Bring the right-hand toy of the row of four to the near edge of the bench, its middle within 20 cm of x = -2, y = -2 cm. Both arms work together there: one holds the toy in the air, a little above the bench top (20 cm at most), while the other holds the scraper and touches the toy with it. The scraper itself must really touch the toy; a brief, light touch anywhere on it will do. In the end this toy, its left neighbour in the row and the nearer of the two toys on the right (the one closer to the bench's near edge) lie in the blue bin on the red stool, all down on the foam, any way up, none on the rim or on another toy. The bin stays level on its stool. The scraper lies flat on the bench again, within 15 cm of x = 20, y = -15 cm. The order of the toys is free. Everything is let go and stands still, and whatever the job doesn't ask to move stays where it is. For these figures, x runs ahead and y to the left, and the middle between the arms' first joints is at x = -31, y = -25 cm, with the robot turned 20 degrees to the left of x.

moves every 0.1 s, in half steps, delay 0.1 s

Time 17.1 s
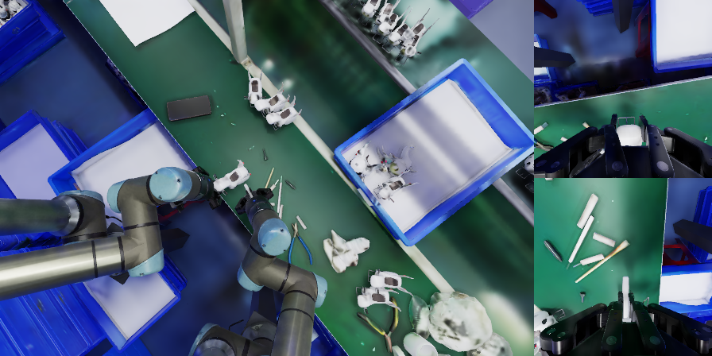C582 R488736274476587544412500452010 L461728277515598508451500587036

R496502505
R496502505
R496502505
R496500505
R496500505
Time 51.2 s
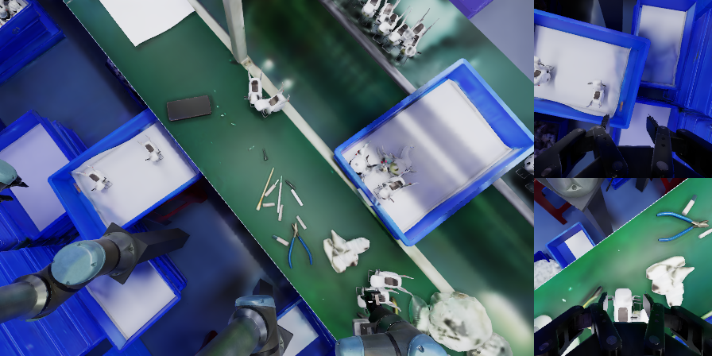C582 R576721184500600500495500600059 L280749277500600500435500424060

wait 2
R501512498
R499524497
R497534497
R497534497
R498534495500498500500
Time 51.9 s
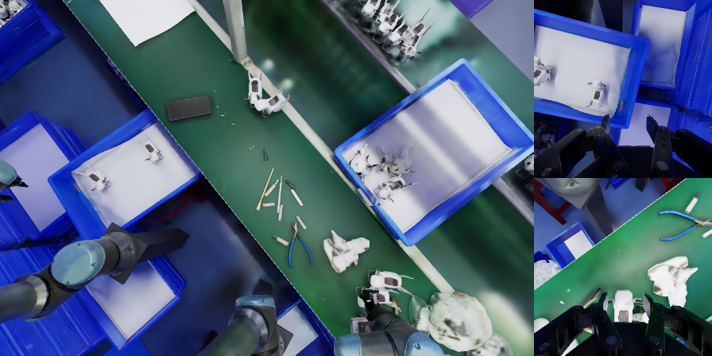C582 R576724184500600500495500600059 L280749277500600500435500424060

R500530496
R499528497
R500530500
R500534500
R500536500
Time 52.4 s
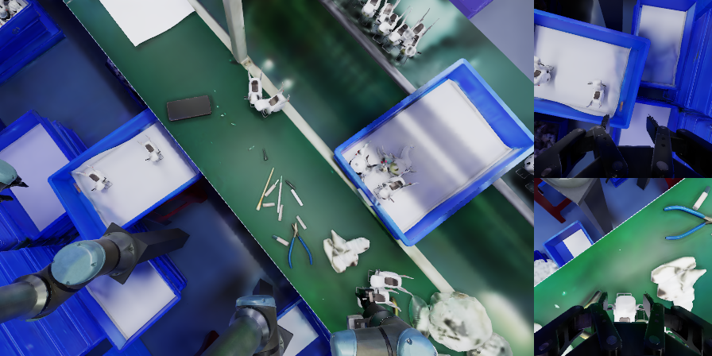C582 R576731184500600500494500600059 L280749277500600500435500424060

R500534500
R498522499
R502516501
R504516500
R506514500
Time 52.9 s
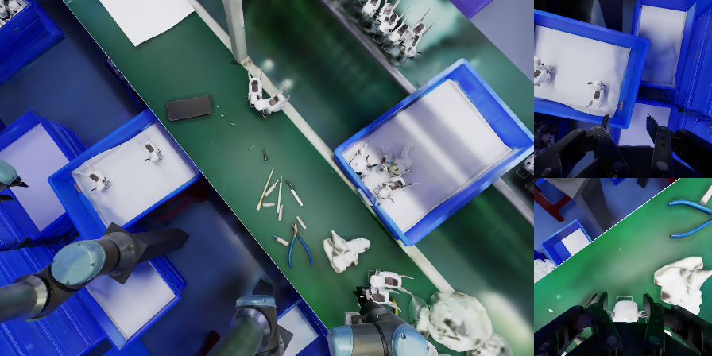C582 R576737184500600500494500600059 L280749277500600500435500424060

R504510500
R502502501500500500460
R502502501500500500460
R500500500500500500460
R500500500500500500460
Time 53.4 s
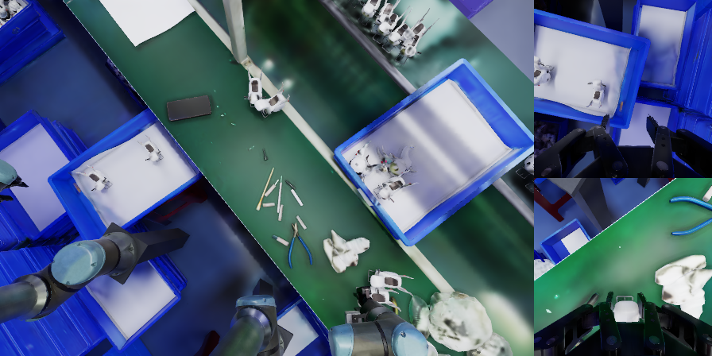C582 R577738184500600500494500600039 L280749277500600500435500424060

R500500500500500500464
R500500500500500500464
R500500500500500500464
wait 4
R501498487
R502494477
R502492467
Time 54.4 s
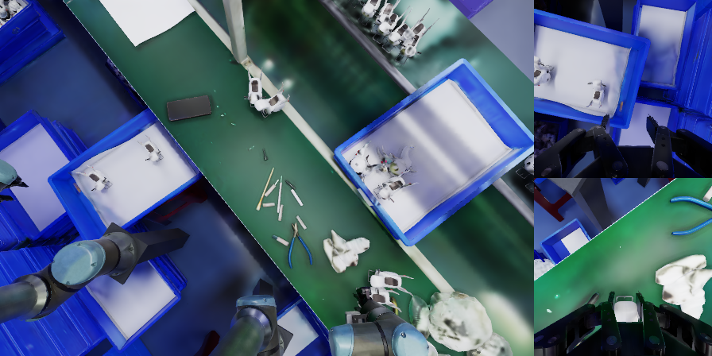C582 R577738183500600500494500600036 L280749277500600500435500424060

R500494472
R500490483
R498484495
R498460499
R496442499
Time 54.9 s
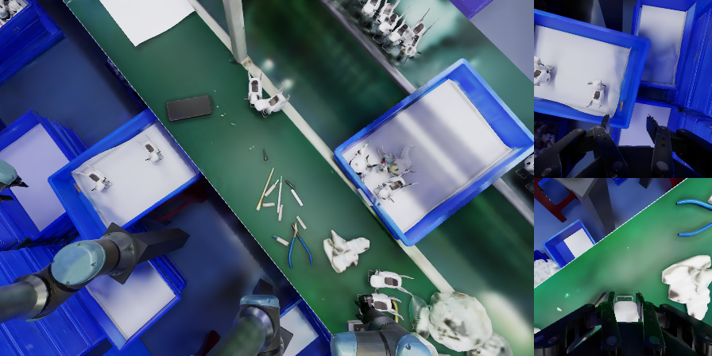C582 R577735178500600500494500600036 L280749277500600500435500424060

R465422491
R431418485
R404414476
R400418477
R400420475
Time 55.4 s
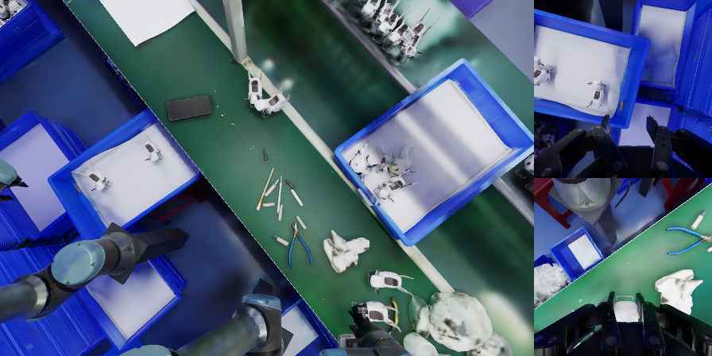C582 R564718175499600500494500600036 L280749277500600500435500424060

R400422477
R420436480
R439452486
R471476491
R489490496
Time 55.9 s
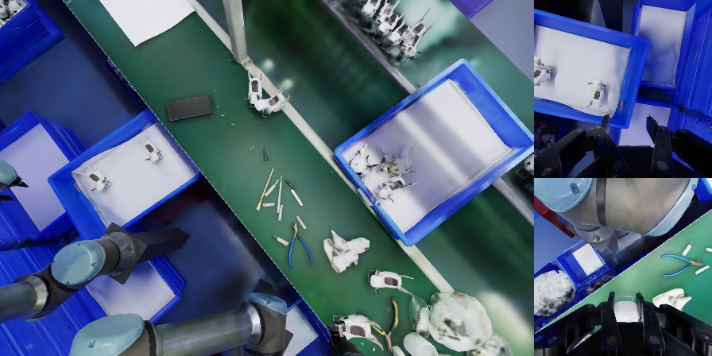C582 R546704171500600500494500600036 L280749277500600500435500424060

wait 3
R501498503
R505494508500496500490
R508488518500490500490
R515480529500482500490
R517476539500476500490
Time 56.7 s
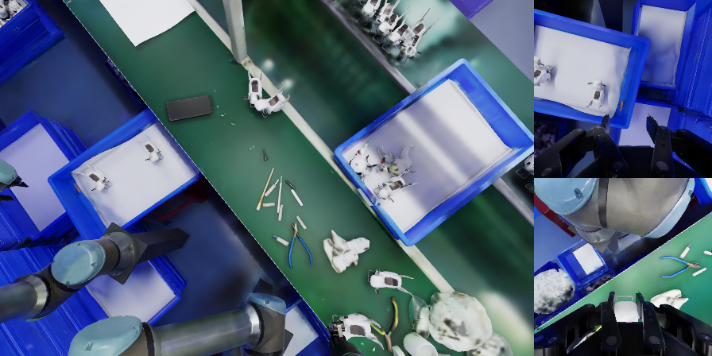C582 R546702173500600500490500600036 L280749277500600500435500424060

R523472552500472500490
R523470564500468500490
R525468582500464500490
R521468598500458500490
R516470615500454500490
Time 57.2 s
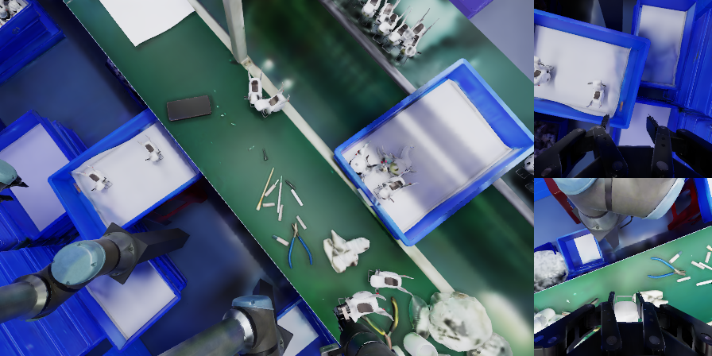C582 R551695187500600500466500594036 L280749277500600500435500424060

R507474633500452500490
R496480652500450500490
R479486669500446500490
R456494684500444500490
R430502696500442500490
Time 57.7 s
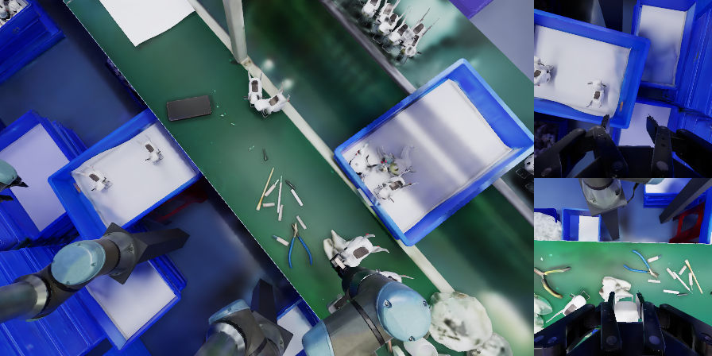C582 R551691220500600500432500574036 L280749277500600500435500424060

R402512702500442500490
R369522705500440500490
R337534699500440500490
R304544691500440500490
R275554671500442500490
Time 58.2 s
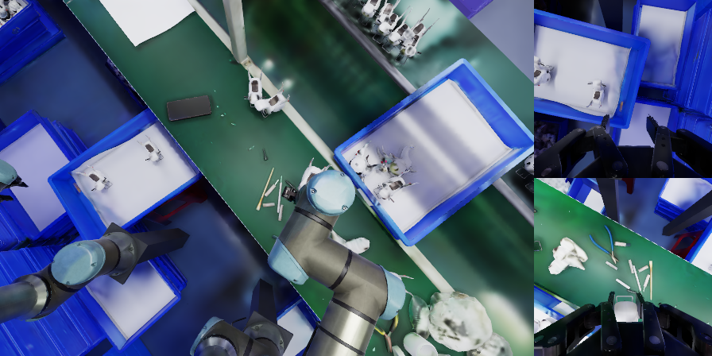C582 R523695265500600500406500535036 L280749277500600500435500424060

R246562650500442500490
R227572621500444500490
R213578592500446500490
R206584560500448500490
R205586527500450500490
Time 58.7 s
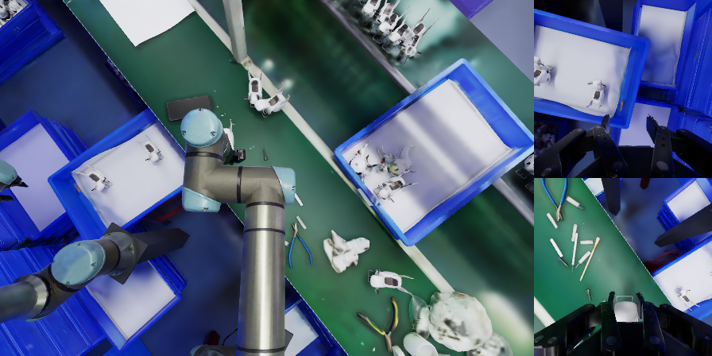C582 R464710295500600500400500491036 L280749277500600500435500424060

R214588499500452500490
R228586474500456500490
R247584456500458500490
R274578442500464500490
R303572434500468500490
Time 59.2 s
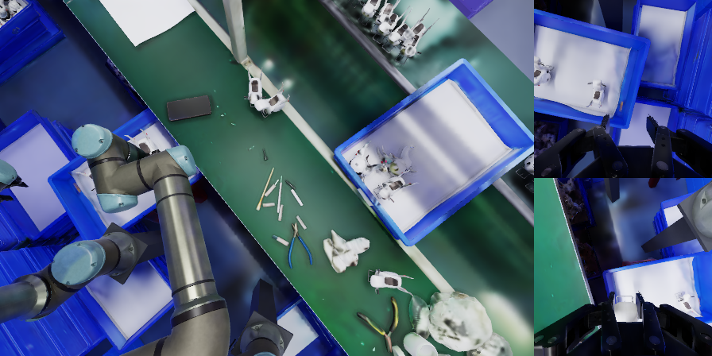C582 R402729292500600500410500457036 L280749277500600500435500424060

R335562433500474500490
R369552440500478500490
R406538454500484500490
R445524471500490500490
R477510487
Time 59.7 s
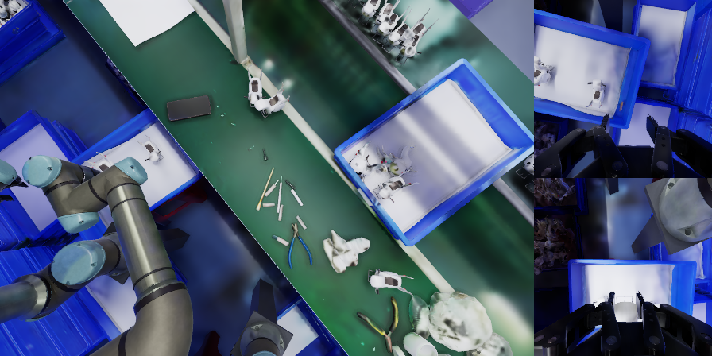C582 R370741279500600500419500441036 L280749277500600500435500424060

R495502496
hold
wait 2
R493530508
R476608529
R460712549
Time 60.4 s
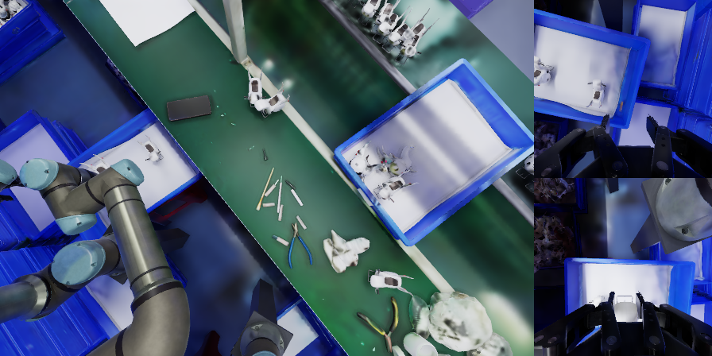C582 R367745279500600500420500440036 L280749277500600500435500424060

R457796550
R474710529
R484710513
R490698503
R494708498
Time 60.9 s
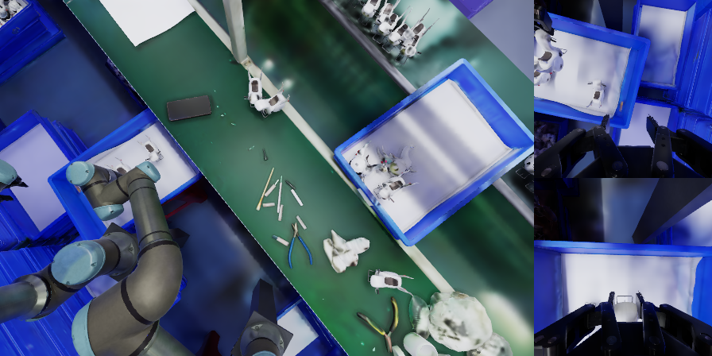C582 R361795287500600500420500440036 L280749277500600500435500424060

R500598496
R501526498
hold
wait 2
R502512501499502497490
R503524499
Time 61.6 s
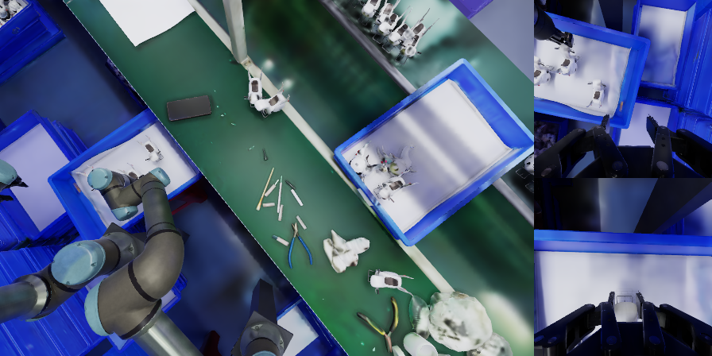C582 R360814286500600500420500440036 L280749277500600500435500424060

R503522499
R501516498
R500510500
R500508500500500500523
R500504500500500500523
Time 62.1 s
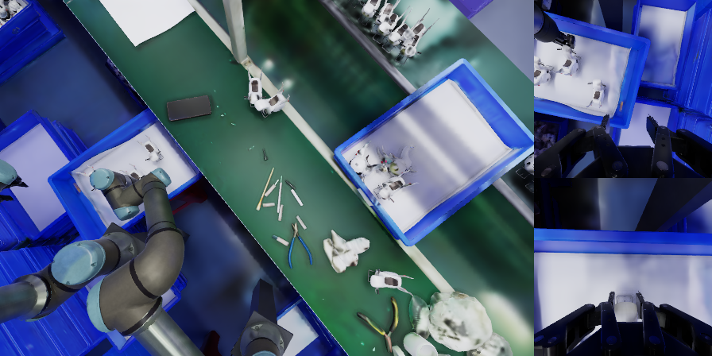C582 R360818286501600500419500441036 L280749277500600500435500424060

R500502500500500500523
R500502500500500500515
hold
hold
hold
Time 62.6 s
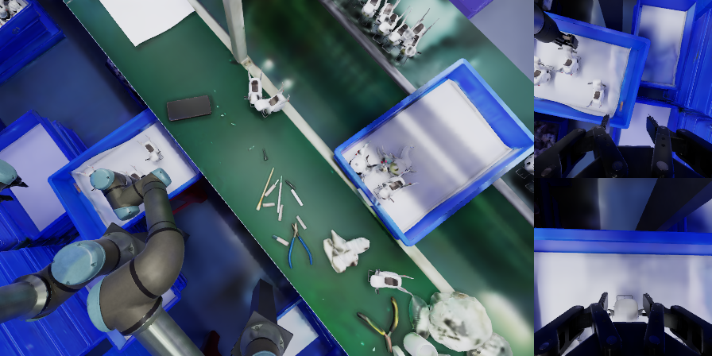C582 R360818286501600500419500441058 L280749277500600500435500424060

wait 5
R501478498
R503456497
R507416492
R508392490
R509376486
R509376486
R511376487
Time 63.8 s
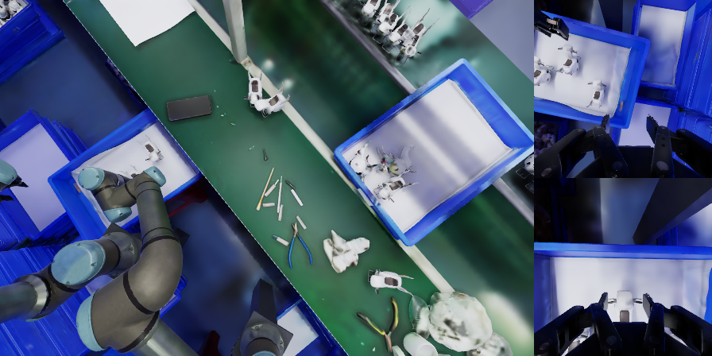C582 R362799284501600500419500441058 L280749277500600500435500424060

R511378487
R510402491
R507428492
R505464498
R503482499
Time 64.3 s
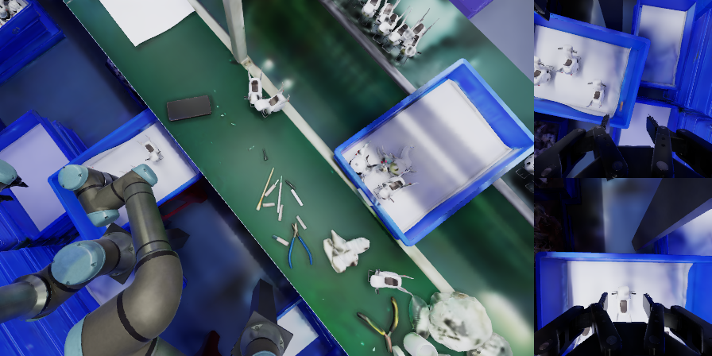C582 R364778282501600500419500441058 L280749277500600500435500424060

R502496501
R502496501
hold
hold
hold
hold
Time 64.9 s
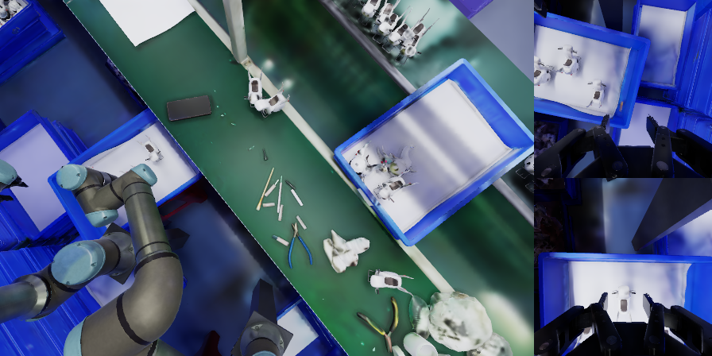C582 R364776282501600500419500441058 L280749277500600500435500424060

hold
hold
hold
hold
hold
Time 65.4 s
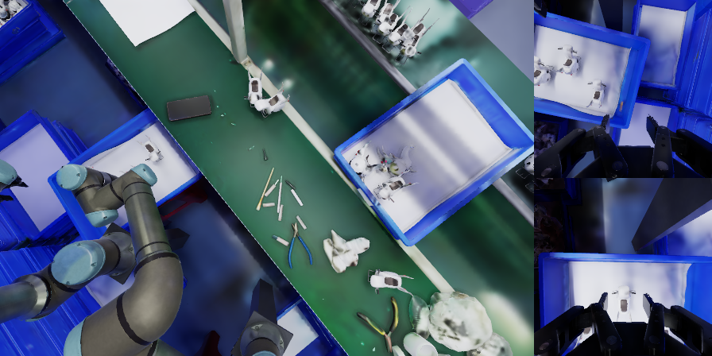C582 R364776282501600500419500441058 L280749277500600500435500424060

hold
hold
hold
hold
hold
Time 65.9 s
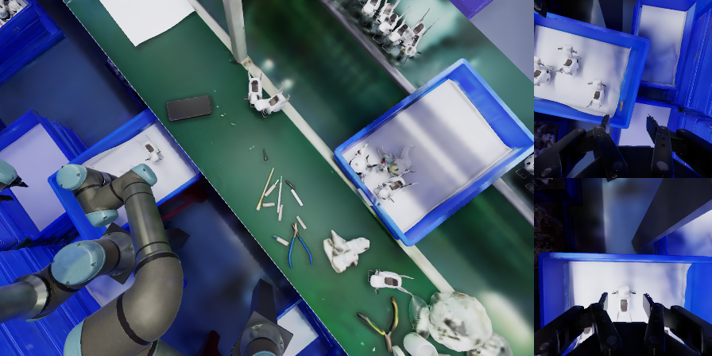C582 R364776282501600500419500441058 L280749277500600500435500424060

done
